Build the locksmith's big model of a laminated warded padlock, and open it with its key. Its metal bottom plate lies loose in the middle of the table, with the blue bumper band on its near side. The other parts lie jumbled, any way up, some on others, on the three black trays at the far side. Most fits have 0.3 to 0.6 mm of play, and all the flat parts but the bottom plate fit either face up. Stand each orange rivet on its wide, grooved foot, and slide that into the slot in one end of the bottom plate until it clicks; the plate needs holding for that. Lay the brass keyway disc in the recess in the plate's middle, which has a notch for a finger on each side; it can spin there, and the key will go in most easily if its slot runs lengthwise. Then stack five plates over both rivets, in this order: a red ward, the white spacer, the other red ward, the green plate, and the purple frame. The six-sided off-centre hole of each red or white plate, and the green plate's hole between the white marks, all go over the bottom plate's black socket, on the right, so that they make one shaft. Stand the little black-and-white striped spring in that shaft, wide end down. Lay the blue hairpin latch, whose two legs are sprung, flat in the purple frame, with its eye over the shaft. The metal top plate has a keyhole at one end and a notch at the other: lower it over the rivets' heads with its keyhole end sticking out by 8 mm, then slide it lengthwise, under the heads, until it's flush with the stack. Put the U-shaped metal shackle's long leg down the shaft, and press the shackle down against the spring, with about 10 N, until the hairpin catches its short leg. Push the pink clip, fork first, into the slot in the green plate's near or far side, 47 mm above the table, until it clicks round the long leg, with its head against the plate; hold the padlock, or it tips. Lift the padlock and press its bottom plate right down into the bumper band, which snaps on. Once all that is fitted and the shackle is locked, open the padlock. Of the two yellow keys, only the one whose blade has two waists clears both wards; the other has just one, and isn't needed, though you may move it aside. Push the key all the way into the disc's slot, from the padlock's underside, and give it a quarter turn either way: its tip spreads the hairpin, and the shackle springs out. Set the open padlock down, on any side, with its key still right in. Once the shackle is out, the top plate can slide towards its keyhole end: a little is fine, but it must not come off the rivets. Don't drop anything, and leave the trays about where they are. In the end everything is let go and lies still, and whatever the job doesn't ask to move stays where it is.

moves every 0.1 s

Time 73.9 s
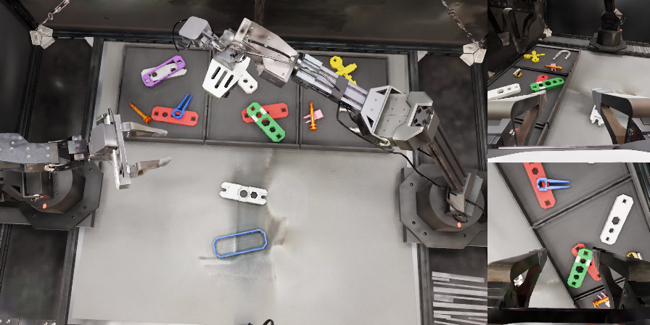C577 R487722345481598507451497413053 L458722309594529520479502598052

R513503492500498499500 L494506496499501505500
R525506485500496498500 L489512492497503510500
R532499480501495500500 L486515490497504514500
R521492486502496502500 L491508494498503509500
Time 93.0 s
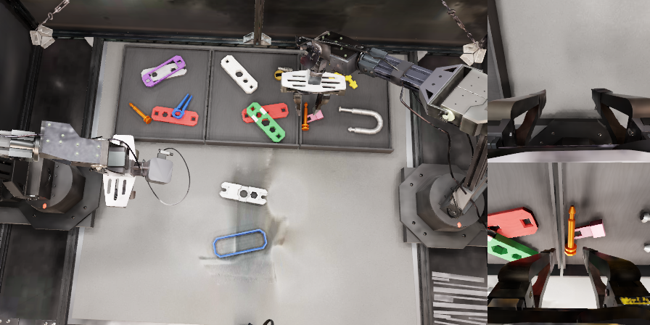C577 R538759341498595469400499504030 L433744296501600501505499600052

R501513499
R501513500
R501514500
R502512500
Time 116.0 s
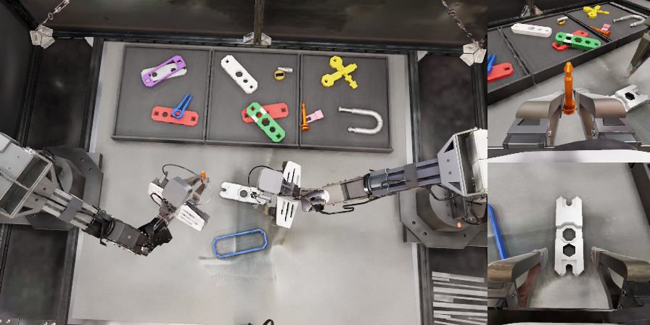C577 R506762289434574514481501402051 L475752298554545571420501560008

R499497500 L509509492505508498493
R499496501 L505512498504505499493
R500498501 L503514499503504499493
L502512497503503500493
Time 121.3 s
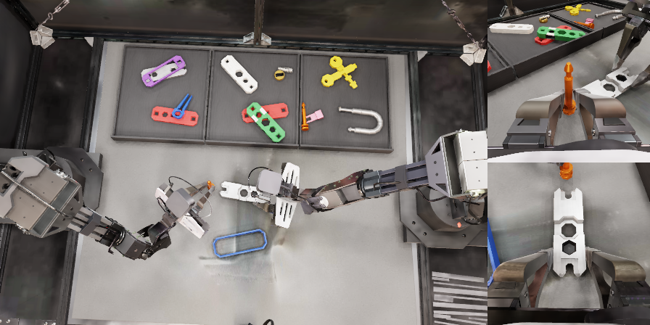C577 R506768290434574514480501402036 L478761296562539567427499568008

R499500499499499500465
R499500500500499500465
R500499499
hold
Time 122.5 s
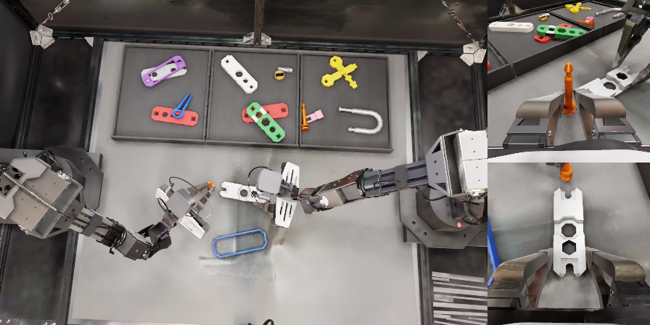C577 R506768290434574513481501402036 L478762296562540567427499568008

L504505500
L503504501498498500493
L503504501498497500493
L504504501498497500493
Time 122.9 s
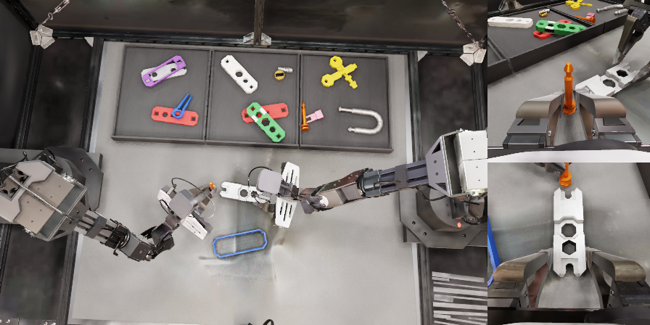C577 R506768290434574513481501402036 L479764295561541568426500567008

L503503502
L502502502
L501503502
L500502502
L500502502
L500503502
L501502502
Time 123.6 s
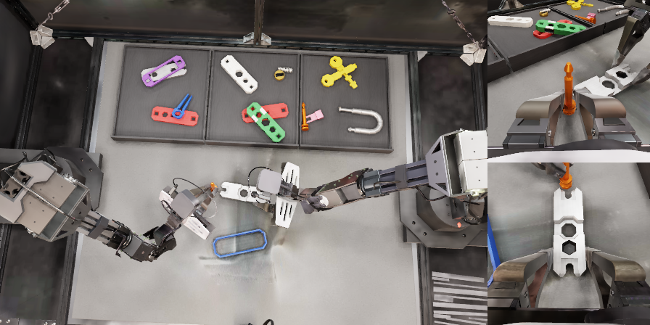C577 R506768290434574513481501402036 L480764295560541568425500566008

L500502501
L499502501
L499502501
L501501501
L504501501
L506500500500499499493
L507501500
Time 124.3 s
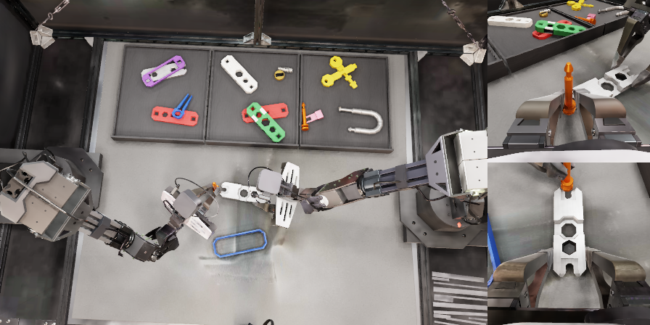C577 R506768290434574513481501402036 L481764295560541569424501565008

L506500499500500498493
L506500498
L506500500
L507500502
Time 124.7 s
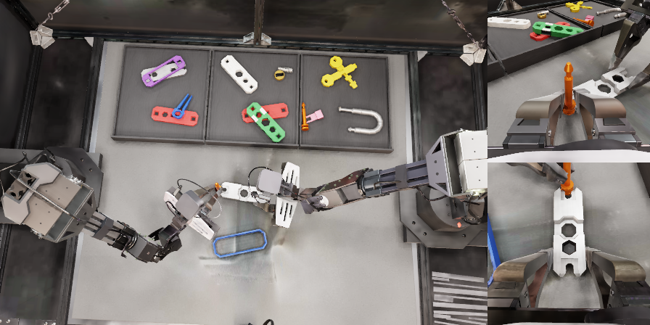C577 R506768290434574513481501402036 L483764295560540569424501565008

L507500499499501499493
L508499497
L508499497499500498493
L508499498
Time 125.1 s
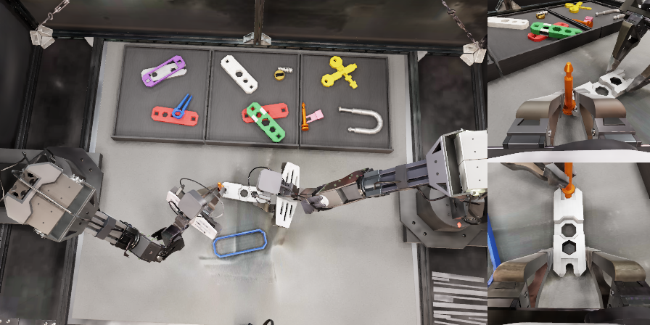C577 R506767290434574513481501402036 L484764295560540569424502565008

L509499498499501497493
L509498497499501497493
L511498497
L513498497
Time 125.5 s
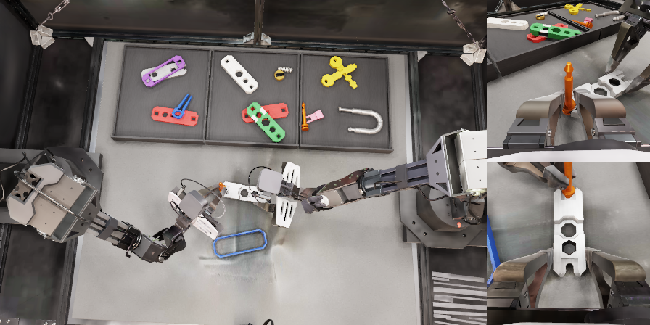C577 R506768290434574513481501402036 L485764295560539570424503565008

L514498497
R498500499 L514498496
R498500499 L512498496
L510498497
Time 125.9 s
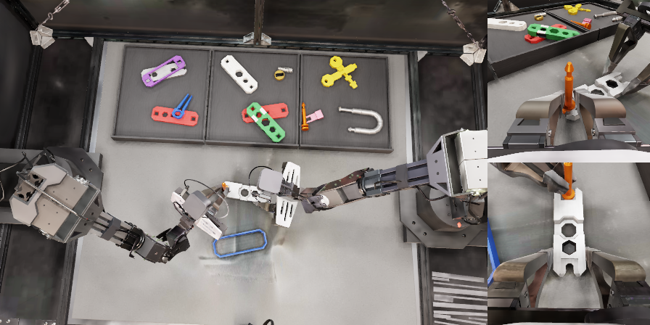C577 R506768290434574514480501402036 L487764295560539570423502564008

R498500499 L509498497
R498500499 L509497496
R498500499 L509497496499502498493
R498500499 L508498497
R498500499 L508498497
R498500499 L509498496
R498500499 L506497498500502500493
R498500498 L503497499501503501493
R498500498 L501498499501503502493
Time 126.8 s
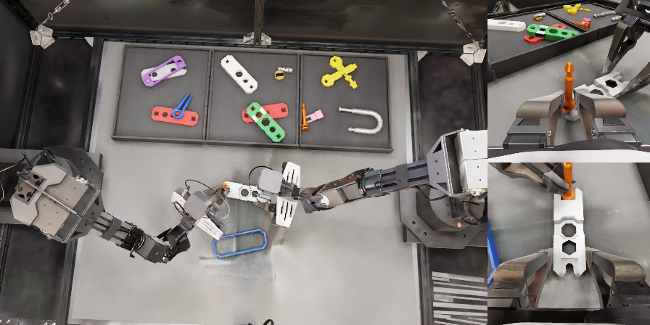C577 R506768290434574514481501402036 L487764295560539570424501565008

R498501499500500500516 L501498499501503502519
R497500499500500501516 L502497499500502501519
R498500499500500500514 L501497500500501500514
R498500499 L500496501
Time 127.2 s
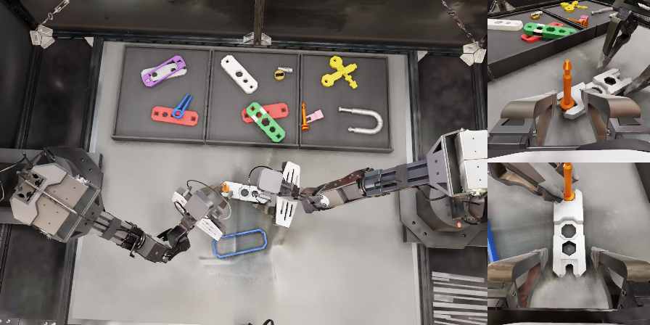C577 R506767290434574514481501402051 L487765295561540569425500566026

R498501499 L500496501
L500497501
L500496500
L500497500
